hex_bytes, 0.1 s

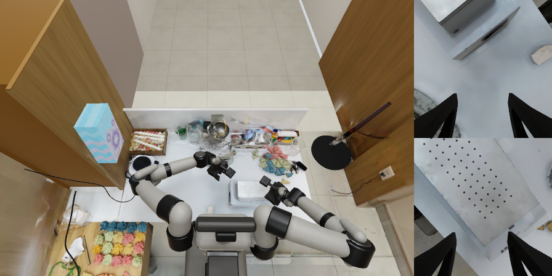R 314 1154 335, -26 93 26, 63 -4 78, 52. L 64 1164 437, 25 93 -26, -63 -4 -78, 52. Camera 1346, -1 86 50, 100 1 0

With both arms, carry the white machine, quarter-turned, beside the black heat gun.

7997E07FB7F484A89383E85D7938277DB84686C850
